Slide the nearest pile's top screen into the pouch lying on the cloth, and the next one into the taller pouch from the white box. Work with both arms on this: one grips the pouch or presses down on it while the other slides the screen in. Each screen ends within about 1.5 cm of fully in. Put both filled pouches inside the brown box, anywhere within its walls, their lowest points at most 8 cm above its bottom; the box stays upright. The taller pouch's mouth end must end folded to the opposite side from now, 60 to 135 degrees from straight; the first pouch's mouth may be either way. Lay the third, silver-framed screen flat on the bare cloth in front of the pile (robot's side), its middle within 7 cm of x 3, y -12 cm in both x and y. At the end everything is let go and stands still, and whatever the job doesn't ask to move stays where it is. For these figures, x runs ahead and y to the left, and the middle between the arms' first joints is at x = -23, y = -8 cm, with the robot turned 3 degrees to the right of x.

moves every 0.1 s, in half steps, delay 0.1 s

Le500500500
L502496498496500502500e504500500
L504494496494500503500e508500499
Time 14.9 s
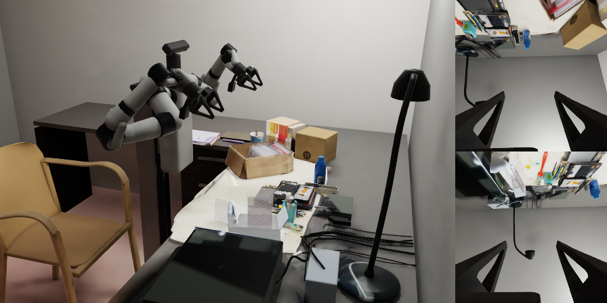C520 R491603625574562474535497594089e395621619 L535603742574562474536496593089e469622808

L507492493489502505500e512500499
L511488491487500507500e514498500
L513484489483500508500e518498498
L516482486481502510500e522498498
L516478482479502512500e525496497
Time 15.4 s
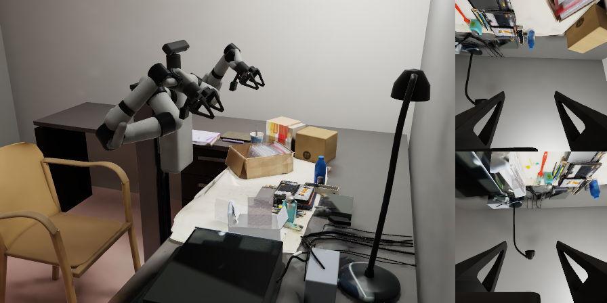C520 R491603625574562474535497594089e395621619 L537602740570564468537507593089e473622808

L516476480479502512500e527494497
L519474478476504513500e529494495
L519472476474504515500e533494496
L519468474474504517500e533492494
L519468472474504517500e535490494
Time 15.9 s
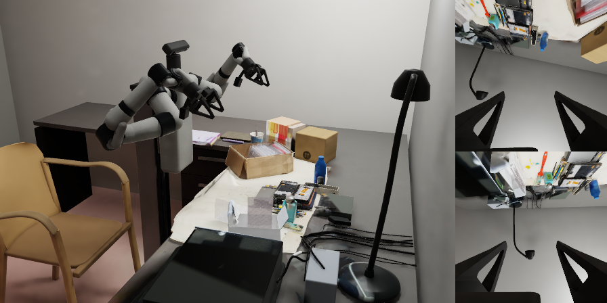C520 R491603625574562474535497594089e395621619 L542598734560566455536528589089e480620807

L520466468474506519500e537488492
L520466466473506521500e539484492
L520462464473506523500e539482490
L518462462475506525500e539480490
L517462458477506526500e540478488
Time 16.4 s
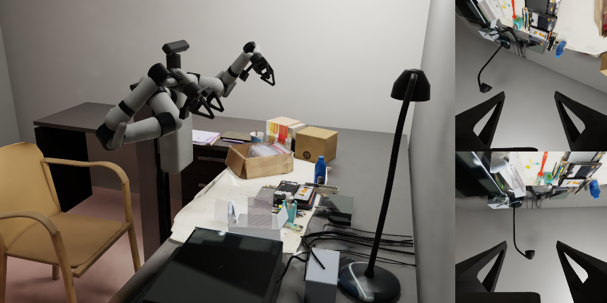C520 R491603625574562474535497594089e395621619 L548593725543567439531552579089e490616805

L513462455477506526500e538476488
L511466453479504528500e536474488
L511468451481504530500e536470486
L510470449485506530500e534466484
L506472448487504531500e532464483
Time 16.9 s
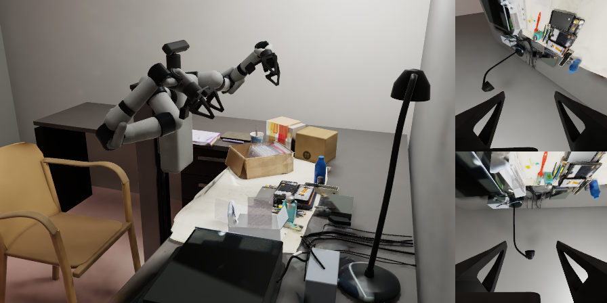C520 R491603625574562474535497594089e395621619 L551589713522567429518569570089e498609802

L502474446489502529500e530464483
L500480446490502531500e528462483
L498488445494502532500e524460483
L496492447497500530500e522458482
L492496449501500530500e518456482
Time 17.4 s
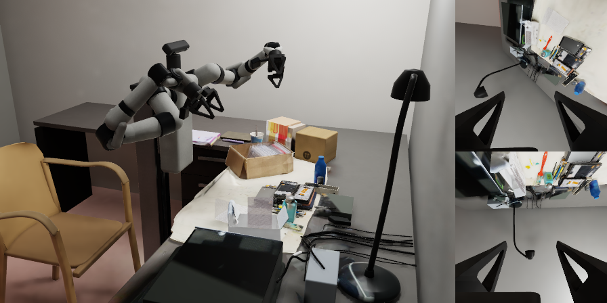C520 R491603625574562474535497594089e395621619 L551589700502567426498574567089e505600798

L489502451503498530500e516456482
L487508452505496529500e512456481
L485514456509494527500e508456483
L484522462511494527500e506456483
L482526466511492525500e502456484
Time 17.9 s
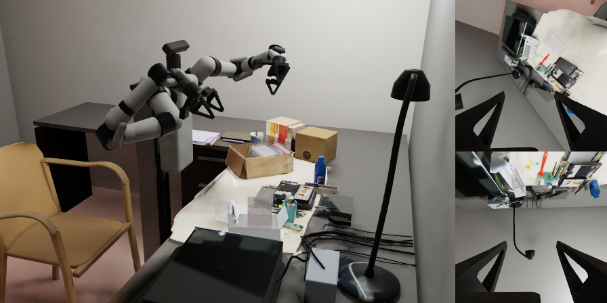C520 R491603625574562474535497594089e395621619 L547596689484572433477564573089e508590794

L481532472515490524500e500458486
L480538480518490520500e496458485
L481540486518490518500e493460487
L483544494518488518500e491460487
L486546500518486516500e489462489
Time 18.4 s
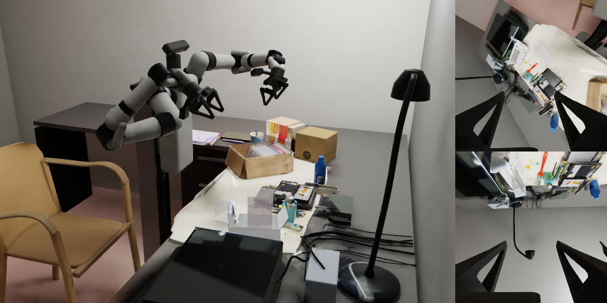C520 R491603625574562474535497594089e395621619 L541609685474579444460544580089e507580790

L485546506521484514500e487464490
L489546511521484512500e487468490
L488544515519486510500e487470490
L490544521519484508500e485472492
L491542523519484508500e485472492
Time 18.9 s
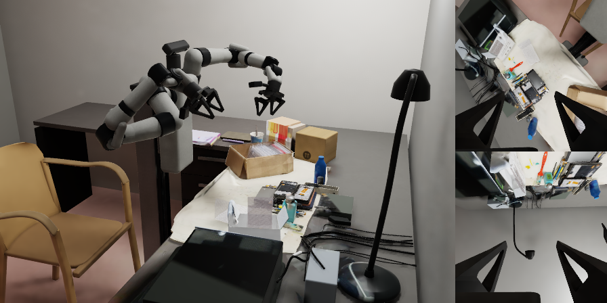C520 R491603625574562474535497594089e395621619 L536624690471586458446522581089e503572788

L493538527519486506500e487476492
L497536528518486504500e487478494
L497532528516486504500e487480494
L499530526514486504500e488484497
L500522522512488501500e490486497
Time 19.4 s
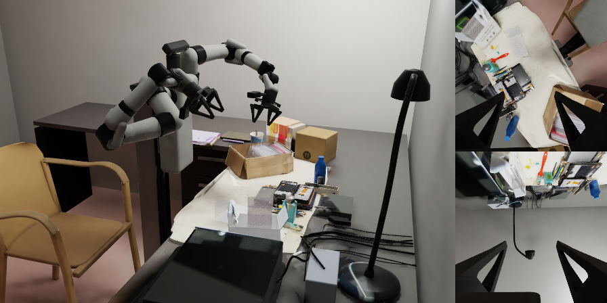C520 R491603625574562474535497594089e395621619 L534634698470590469437506577089e500567787

L500518520510490501500e490488497
L502516516508492501500e492490497
L505510513504494500500e494492497
L503504506e496496498
Le498498498
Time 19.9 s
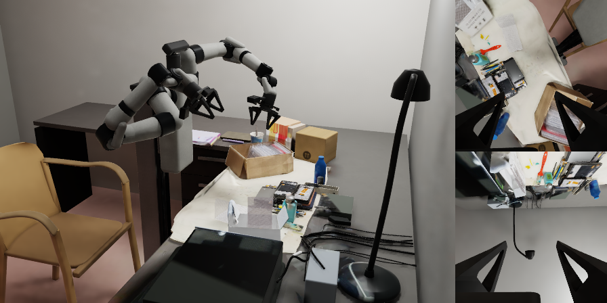C520 R491603625574562474535497594089e395621619 L533638702470592473434500575089e498565787

hold
hold
hold
hold
hold
hold
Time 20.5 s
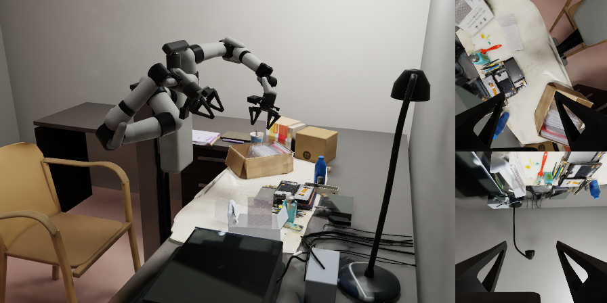C520 R491603625574562474535497594089e395621619 L533638702470591473433500574089e498565787

hold
Re500500500
R504502502504498500500e502500498
R509502505508498501500e505498494
R513502508512496501500e509498491
R519502512514494500500e513496489
R523502515518492500500e513496487
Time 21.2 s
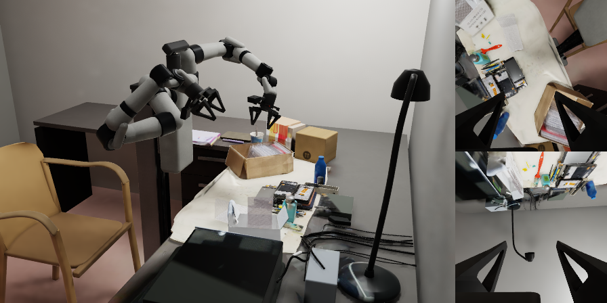C520 R493604626574565480533491594089e397621618 L533638702470591472433500574089e498565787

R526502515520492502500e518492484
R530502517524492503500e520490482
R532498520526492501500e522490482
R532498522528492503500e522490480
R534498524530492505500e527488479
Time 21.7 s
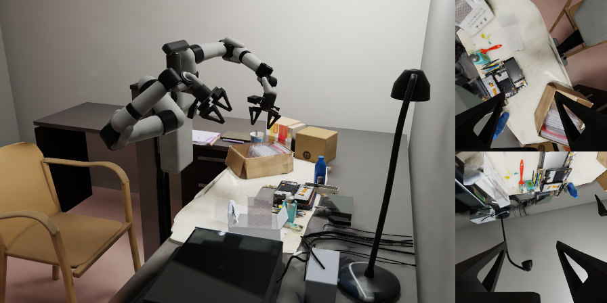C520 R500606630572569500528471592089e401619614 L533638702470591472433500574089e498565787

R537496526534492506500e527486479
R539496527534492506500e527484479
R539496527536492506500e528482479
R539496527537494508500e528482481
R542496525537496510500e528480481
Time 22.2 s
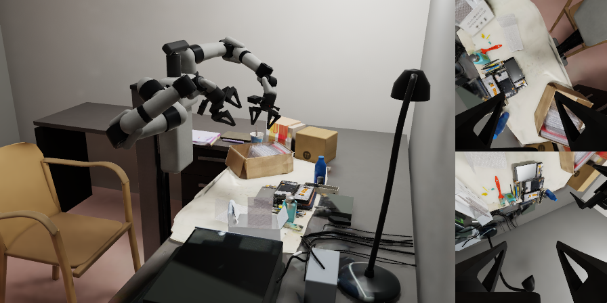C520 R510607637566570527526445579089e408616609 L533638702470591472433500574089e498565787

R542496525537498510500e530476481
R542496525537500512500e528474483
R542500523537500514500e528472483
R542502521536502516500e528470483
R540502517536506518500e526470485
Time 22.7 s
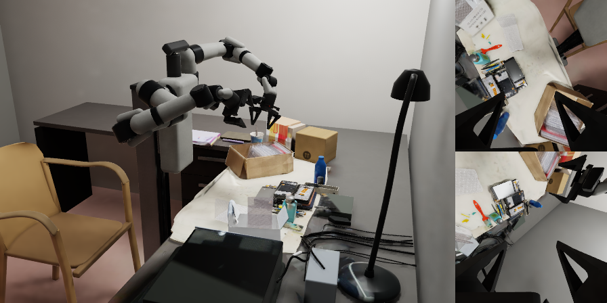C520 R520610643556565551535425556089e415610605 L533638702470591472433500574089e498565787

R541506515534508518500e523468489
R539512510532510520500e523468489
R538516506532514522500e521466490
R536520504530516521500e517464494
R532528500528518523500e515464494
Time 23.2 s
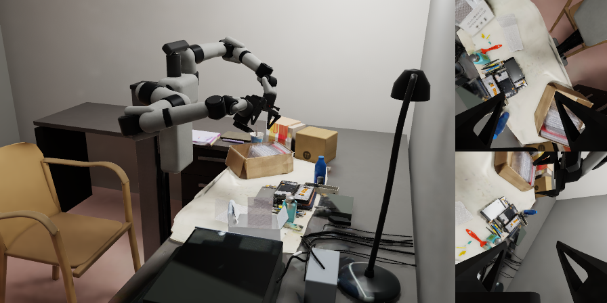C520 R530616646550557565555421527089e420603602 L533638702470591472433500574089e498565787

R527534495525520525500e512464497
R523536491523522525500e510462499
R519542488521524527500e508462501
R514546483519526526500e506462503
R506546481515528526500e502462504
